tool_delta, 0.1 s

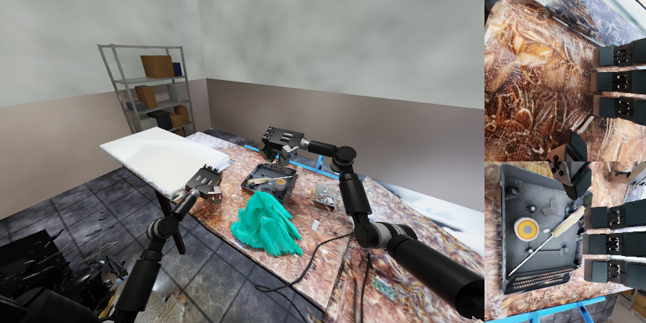R 134 429 631, 2 99 14, 40 12 -91, 18, tips -113 -70 126, -94 -93 123, -71 -111 123, -47 -128 115. L -131 590 579, -10 99 8, -31 -11 94, 38, tips -111 66 130, -106 109 130, -82 128 131, -59 147 123. Base. Camera 600, 0 55 83, 100 0 0

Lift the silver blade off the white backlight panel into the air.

R500500500500500500499t500500500i500500500m500500500r500500500 L498500500500500500499t501500500i500500500m501499500 B500500500
